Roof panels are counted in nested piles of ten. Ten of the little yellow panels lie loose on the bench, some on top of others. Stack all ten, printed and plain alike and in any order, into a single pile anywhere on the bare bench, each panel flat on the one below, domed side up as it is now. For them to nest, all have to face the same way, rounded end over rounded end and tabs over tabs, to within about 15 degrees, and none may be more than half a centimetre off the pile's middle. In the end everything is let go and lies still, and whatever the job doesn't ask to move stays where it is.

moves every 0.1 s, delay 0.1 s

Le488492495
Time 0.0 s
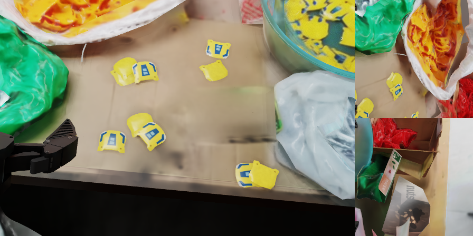C556 R630605384470524592595498531108e627636260 L464645347521558579597498476108e465627219

Le477484490
L497501499e472479488
L497502498e473477489
L497502498e473476490
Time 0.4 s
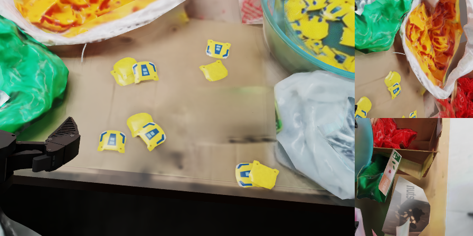C556 R630605384470524592595498531108e627636260 L464645347521558579597498476108e458622216

L498503498e474474491
L497501500e470470492
L496501500e468466493
L497500500e468463495
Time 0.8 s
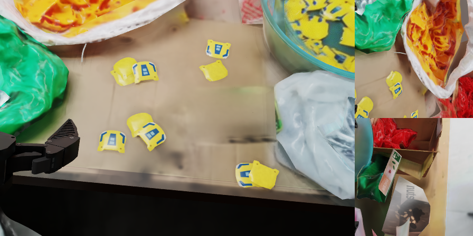C556 R630605384470524592595498531108e627636260 L464645347521558579597499475108e448612213

Le468462497
Le469460499
Le469459502
Le470458504
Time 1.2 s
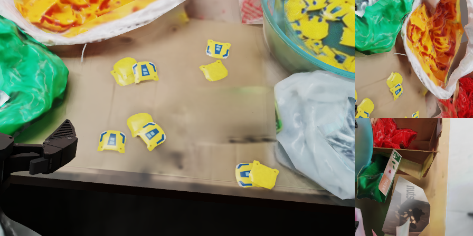C556 R630605384470524592595498531108e627636260 L464645347521558579597499475108e440600212

Le472458507
Le473457510
Le474457512
L502501501e480466512
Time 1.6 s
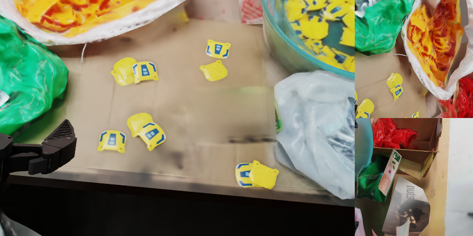C556 R630605384470524592595498531108e627636260 L463645347521558579597499475108e433591213

L502501501
L502499502
L501498502
hold
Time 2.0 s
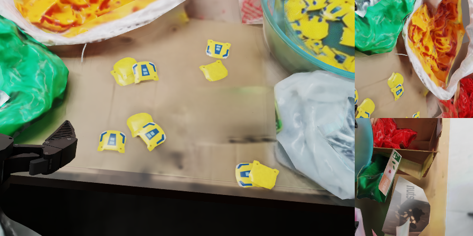C556 R630605384470524592595498531108e627636260 L464645347521558579597499476108e430585215

hold
hold
hold
hold
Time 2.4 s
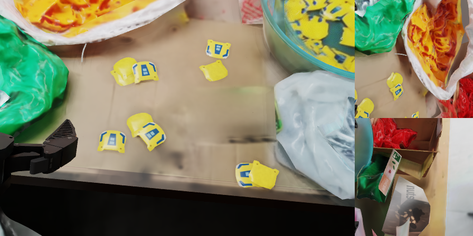C556 R630605384470524592595498531108e627636260 L464645347521558579597498476108e430584216

hold
hold
L512499499494501502460
L525498498487501504460
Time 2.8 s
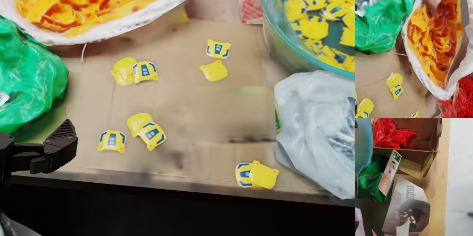C556 R630605384470524592595498531108e627636260 L464647346519562576597498477105e427582222

L549492500483503507464
L563492499481504509478
L571494499483506509494
L569500498484505508500
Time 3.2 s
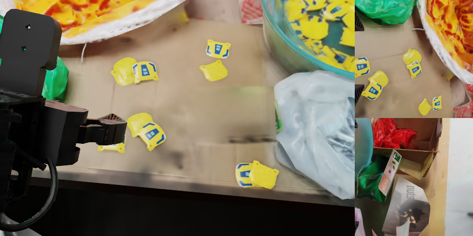C556 R630605384470524592595498531108e627636260 L488644346514582556597500475068e421574252

L568508496484504508500
L567512496483504509500
L567519495481504510500
L567521498481505511500
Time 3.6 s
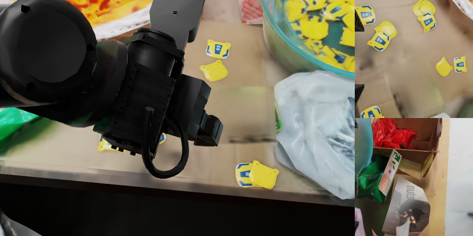C556 R630605384470524592595498531108e627636260 L519650343504596528595505469068e439559301

L568525499479505512500
L568527501479504512500
L552529503485503509500
L536530503491502506500
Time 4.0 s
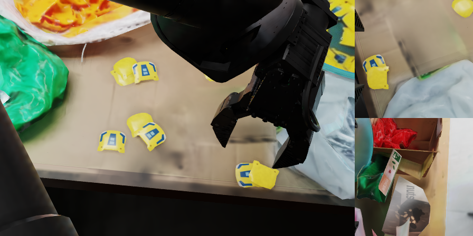C556 R630605384470524592595498531108e627636260 L541660342492600504592509461068e465557323

L516519502495500503500
L505507500e506512502
L498501501e497507500
hold
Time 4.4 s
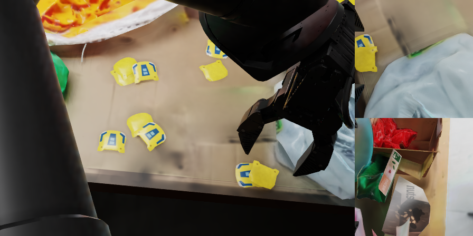C556 R630605384470524592595498531108e627636260 L545665342489599499592509461068e475561327

hold
hold
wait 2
L498509497500500500483
L496518494500499500483
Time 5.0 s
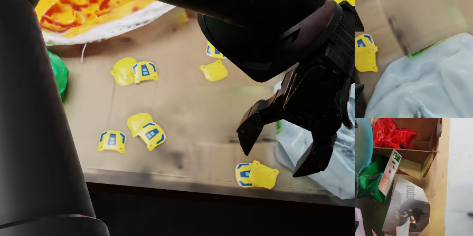C556 R630605384470524592595498531108e627636260 L545665343490599500592509461065e475563327

L495522492499498501486
L497519494499499501494e496522499
L499514497e496521499
L500510497
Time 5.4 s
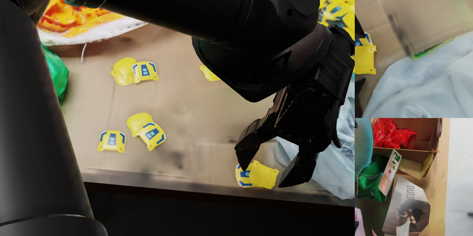C556 R630605384470524592595498531108e627636260 L544673340489599499592510462051e474568327

L500506499
L500506500
L500504500
L500503499e497510498
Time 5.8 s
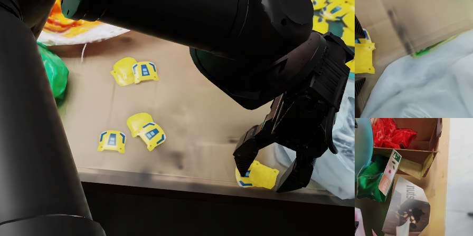C556 R630605384470524592595498531108e627636260 L544675340489599499592510462051e473571327

L501502499499499500480e496511498
L501502499499499499480
L500501500500500500484
L498502500500500501492
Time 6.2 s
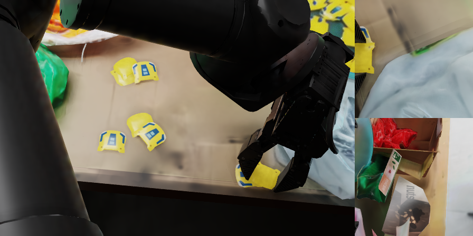C556 R630605384470524592595498531108e627636260 L544675340490599499592509462039e473573327

L499498500500500501492
L499493500500500500492
L495483506500508499490
L491475512500515498490
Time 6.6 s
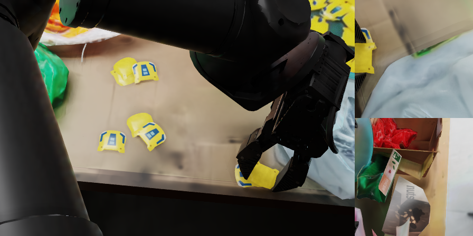C556 R630605384470524592595498531108e627636260 L543672340489599498590509457039e473571327

L483481527501528497490
L477491534500539497490
L472495537500538498490
L475495535499534497490
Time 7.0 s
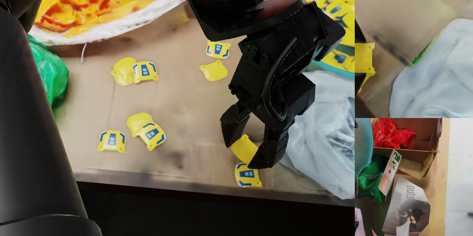C556 R630605384470524592595498531108e627636260 L533668352493600504559507420039e472567327

L475498532497532497490
L472499534497535498490
L466499538497545498490e488464495
L459499542497554499490e486461494
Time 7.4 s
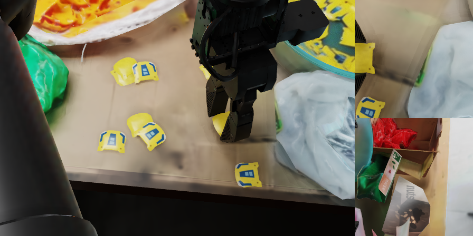C556 R630605384470524592595498531108e627636260 L528669366502600505524505403039e469564326

L457505532496552502490e489473495
L455512519495546505490e493488497
L466512506495526506490
L485506502498505503490
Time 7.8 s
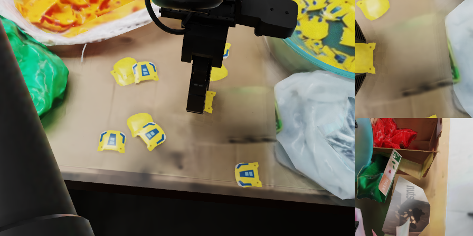C556 R630605384470524592595498531108e627636260 L516672372500600500478500402039e467559325

L502499502
L502499501
L502499501
L502499501
hold
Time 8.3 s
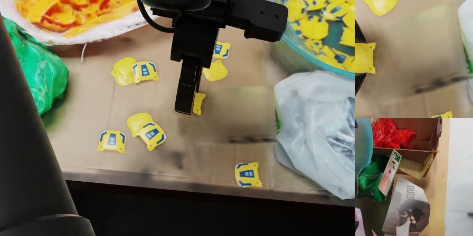C556 R630605384470524592595498531108e627636260 L516672372500600500478500402039e468559325

hold
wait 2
L501504500
L502508499
L502508499
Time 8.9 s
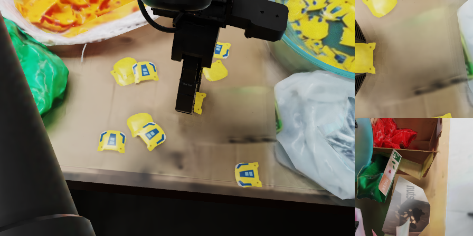C556 R630605384470524592595498531108e627636260 L517673372500600500478500402039e468559325

L501506499
L500503500
L501502499
L501501500500500500514
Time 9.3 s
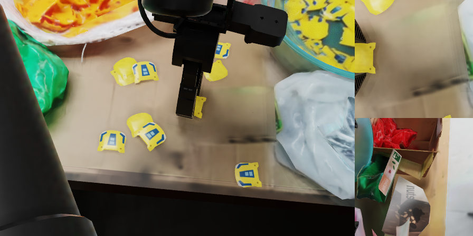C556 R630605384470524592595498531108e627636260 L517675373500600500478500402040e468560325

L501501500500500500514
L500495499500500500511
L500489499500500500505
L495483504500510501500
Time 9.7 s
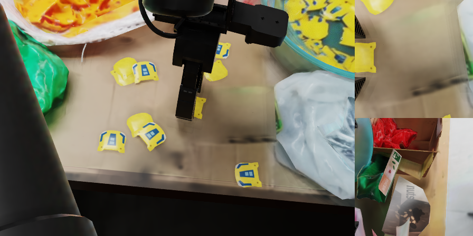C556 R630605384470524592595498531108e627636260 L517672372500600500475500403052e468559325

L489482510500519503500
L477487518500535506500
L471493524501547509500
L465498526503550510500
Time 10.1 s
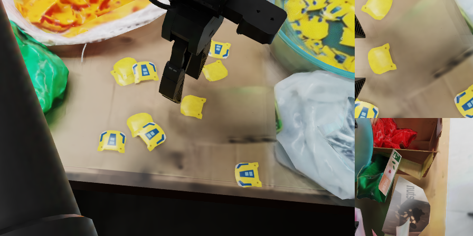C556 R630605384470524592595498531108e627636260 L509668380492600504427497431052e470557325

L466499527504550509500
L474504520503538506500
L482508514502526504500
L491506506501512502500
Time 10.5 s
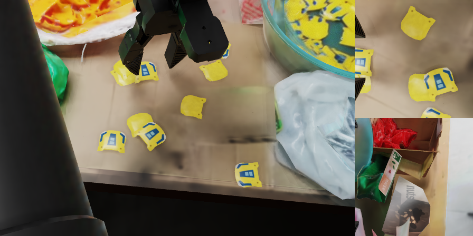C556 R630605384470524592595498531108e627636260 L500669387488598514404492473052e472557326

L496502501e497504500
hold
hold
hold
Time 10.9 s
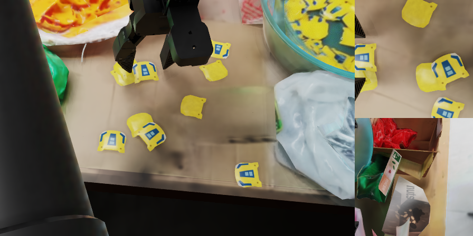C556 R630605384470524592595498531108e627636260 L499669388488598514404492475052e472559326

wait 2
L499508498501500500500
L499515498502500499500
L499515496
L499511497
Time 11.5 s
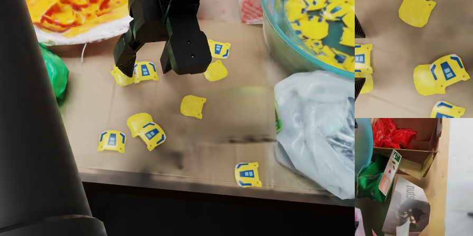C556 R630605384470524592595498531108e627636260 L499673387489598516403493475052e472560326

L500506500
L500503500
L500501501500500500479
L500501500500500500479e496505499
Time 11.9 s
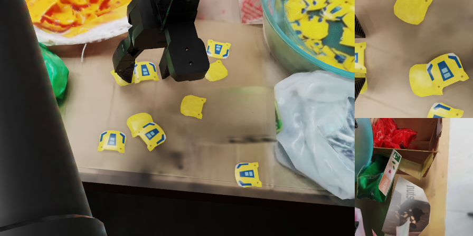C556 R630605384470524592595498531108e627636260 L499675387489598516404493475048e471561326

L500501500500500500483e495505499
L500502498500500499492
L500498498500500500492
L500494498500500500492
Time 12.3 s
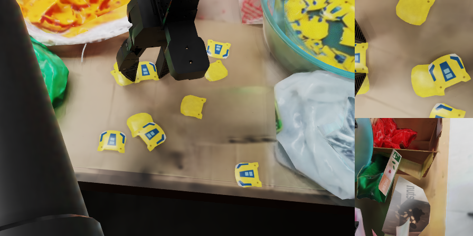C556 R630605384470524592595498531108e627636260 L499674387489598516404493475039e470561326

L506484495498491499490
L511474493497481498490
L523481487497465495490
L531493479496453493490
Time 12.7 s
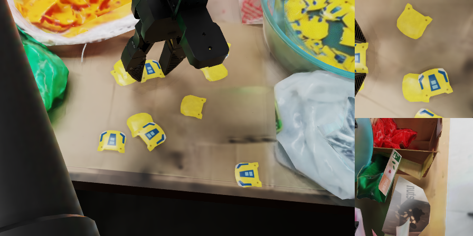C556 R630605384470524592595498531108e627636260 L503668384489599509415495447039e468560325

L535501472496450492490
L536503472497450491490
L528506479499462492490
L520510485500475494490
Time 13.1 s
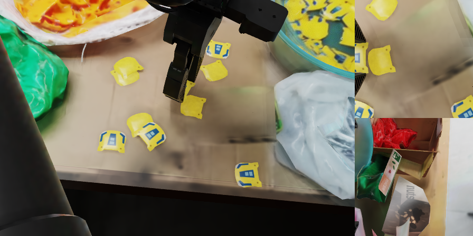C556 R630605384470524592595498531108e627636260 L516670373498600501472500404040e466561325

L511506493500488497490
L505501497499497499490
L503498501
L502499501
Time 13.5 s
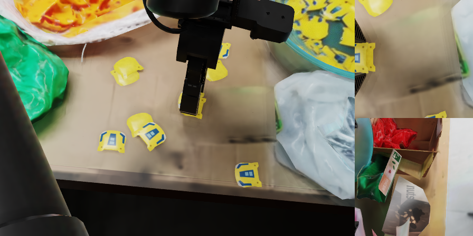C556 R630605384470524592595498531108e627636260 L518672372500600500478500402040e465563324

L502499500
L502498501
hold
hold
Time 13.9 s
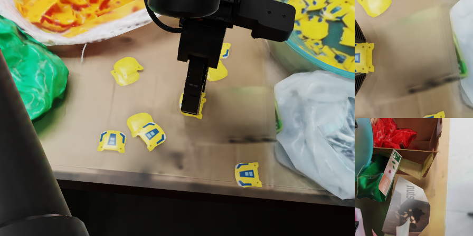C556 R630605384470524592595498531108e627636260 L518671372500600500478500402040e466563325

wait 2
L501504499
L502507499
L502507499
L501505500
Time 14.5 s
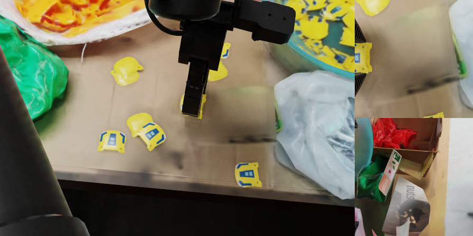C556 R630605384470524592595498531108e627636260 L519673372500600500478500402040e466564325

L500503500
L500502500
hold
hold
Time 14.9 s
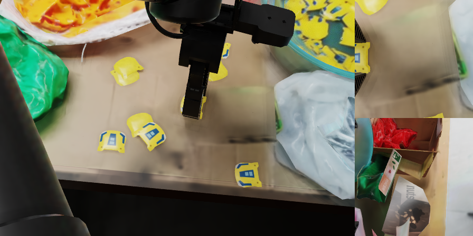C556 R630605384470524592595498531108e627636260 L519674372500600500478500402040e466565325

hold
L500501501
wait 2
L500501500500500500514
L500500500500500500514
L500500500500500500511
